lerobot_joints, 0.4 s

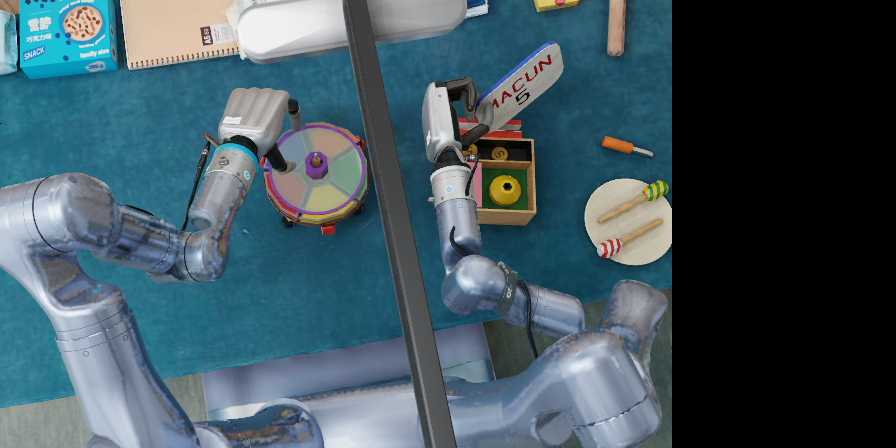R joints 20 -119 47 -112 -49 72 -189, 447 -252 211, 33 -85 -42, 90 42 -14, 7, tips -8 106 109, -23 111 141, -29 85 92, -45 83 82, -60 78 70. L joints -100 -61 7 -120 4 58 16, 417 44 221, -12 -47 -87, 96 -27 2, 50, tips -1 88 124, 15 129 146, 19 66 66, 34 65 59, 50 71 53. Camera -5 43 1221, 28 -4 -96, -15 -99 0
{"right_j1.pos": 19.7, "right_j2.pos": -119.0, "right_j3.pos": 47.0, "right_j4.pos": -112.4, "right_j5.pos": -48.7, "right_j6.pos": 71.7, "right_j7.pos": -189.2, "right_grip.pos": 7, "right_thumb_x.pos": -7.5, "right_thumb_y.pos": 105.7, "right_thumb_z.pos": 108.5, "right_index_x.pos": -22.6, "right_index_y.pos": 111.4, "right_index_z.pos": 141.4, "right_middle_x.pos": -29.5, "right_middle_y.pos": 84.8, "right_middle_z.pos": 92.0, "right_ring_x.pos": -45.0, "right_ring_y.pos": 82.8, "right_ring_z.pos": 82.0, "right_little_x.pos": -60.0, "right_little_y.pos": 77.9, "right_little_z.pos": 70.3, "left_j1.pos": -99.8, "left_j2.pos": -60.8, "left_j3.pos": 6.8, "left_j4.pos": -120.3, "left_j5.pos": 3.7, "left_j6.pos": 58.0, "left_j7.pos": 16.0, "left_grip.pos": 53, "left_thumb_x.pos": -1.2, "left_thumb_y.pos": 87.6, "left_thumb_z.pos": 123.6, "left_index_x.pos": 15.1, "left_index_y.pos": 128.6, "left_index_z.pos": 145.8, "left_middle_x.pos": 18.7, "left_middle_y.pos": 65.5, "left_middle_z.pos": 66.3, "left_ring_x.pos": 33.8, "left_ring_y.pos": 65.5, "left_ring_z.pos": 59.1, "left_little_x.pos": 49.9, "left_little_y.pos": 71.2, "left_little_z.pos": 53.2}

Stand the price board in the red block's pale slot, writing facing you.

{"right_j1.pos": 50.4, "right_j2.pos": -129.6, "right_j3.pos": 66.3, "right_j4.pos": -87.8, "right_j5.pos": -44.7, "right_j6.pos": 92.4, "right_j7.pos": -173.6, "right_grip.pos": 0, "right_thumb_x.pos": -7.7, "right_thumb_y.pos": 105.5, "right_thumb_z.pos": 109.2, "right_index_x.pos": -22.7, "right_index_y.pos": 112.0, "right_index_z.pos": 141.7, "right_middle_x.pos": -29.5, "right_middle_y.pos": 84.8, "right_middle_z.pos": 92.1, "right_ring_x.pos": -45.0, "right_ring_y.pos": 82.8, "right_ring_z.pos": 82.0, "right_little_x.pos": -60.0, "right_little_y.pos": 77.9, "right_little_z.pos": 70.3, "left_j1.pos": -99.8, "left_j2.pos": -60.8, "left_j3.pos": 6.8, "left_j4.pos": -120.3, "left_j5.pos": 3.7, "left_j6.pos": 58.0, "left_j7.pos": 16.0, "left_grip.pos": 58, "left_thumb_x.pos": -1.2, "left_thumb_y.pos": 88.0, "left_thumb_z.pos": 123.1, "left_index_x.pos": 15.2, "left_index_y.pos": 127.8, "left_index_z.pos": 145.7, "left_middle_x.pos": 18.7, "left_middle_y.pos": 65.5, "left_middle_z.pos": 66.3, "left_ring_x.pos": 33.8, "left_ring_y.pos": 65.5, "left_ring_z.pos": 59.1, "left_little_x.pos": 49.9, "left_little_y.pos": 71.2, "left_little_z.pos": 53.2}
